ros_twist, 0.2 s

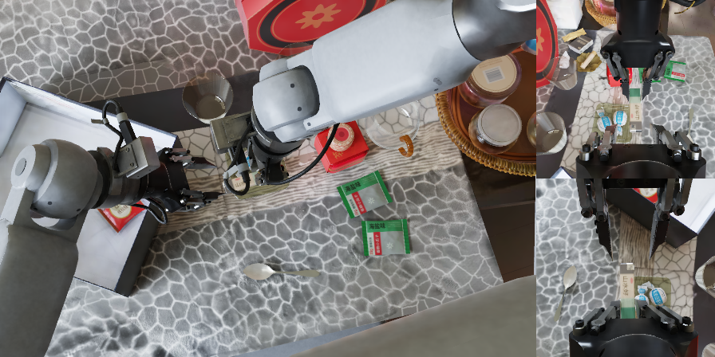R 389 -55 159, -2 17 -99, 100 0 -2, 19. L 394 10 190, 0 -62 -78, -100 -1 1, 45. Camera 124 11 1200, 24 -8 -97, -31 -95 0

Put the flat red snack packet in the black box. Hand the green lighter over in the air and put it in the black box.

right_twist: {linear: {x: 0.003, y: 0.015, z: 0.003}, angular: {x: 0.00, y: -0.01, z: 0.01}}
right_gripper: {position: 0.006}
left_twist: {linear: {x: -0.010, y: -0.020, z: 0.000}, angular: {x: 0.02, y: 0.00, z: -0.03}}
left_gripper: {position: 0.044}
